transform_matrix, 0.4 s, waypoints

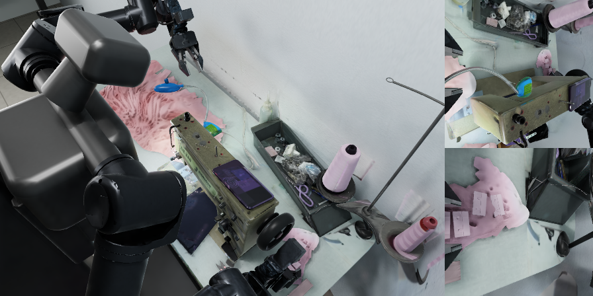R 306 -385 41, 71 -3 -70, -4 -100 0, 43. L 423 241 315, -14 -73 -67, -98 18 0, 37. Camera -43 -500 1012, 38 48 -79, 78 -62 0
right matrix: 0.702 -0.038 0.711 0.306 -0.025 -0.999 -0.029 -0.385 0.712 0.003 -0.703 0.041; gripper: 0.043
left matrix: -0.116 -0.984 -0.136 0.423 -0.656 0.178 -0.734 0.241 0.746 0.004 -0.666 0.315; gripper: 0.037

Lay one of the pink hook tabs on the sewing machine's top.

right matrix: 0.704 -0.035 0.709 0.309 -0.024 -0.999 -0.025 -0.385 0.709 0.000 -0.705 0.033; gripper: 0.000
left matrix: -0.113 -0.985 -0.129 0.423 -0.660 0.172 -0.731 0.241 0.742 0.003 -0.670 0.315; gripper: 0.038
